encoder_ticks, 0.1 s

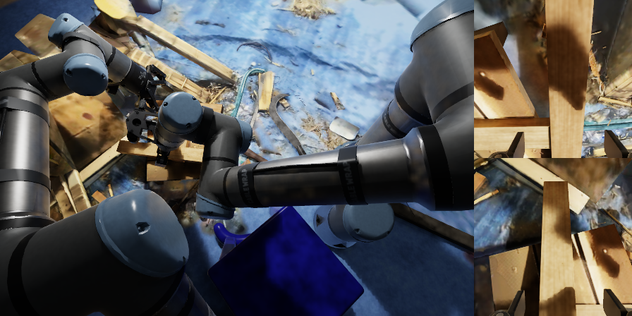R joints -42 -97 -118 -29 81 1, 514 9 164, 40 23 -89, 68 -72 12, 77. L joints -102 -130 -59 -92 64 -51, 643 -87 172, -26 -39 -88, 68 -73 13, 77. Camera 144 -11 783, 30 -21 -93, -60 -80 -2
1570,946,701,1721,2974,2059,77,887,571,1375,1001,2776,1468,77

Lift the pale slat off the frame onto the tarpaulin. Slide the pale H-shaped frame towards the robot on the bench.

1572,924,704,1741,2975,2056,78,882,552,1380,1016,2773,1462,77
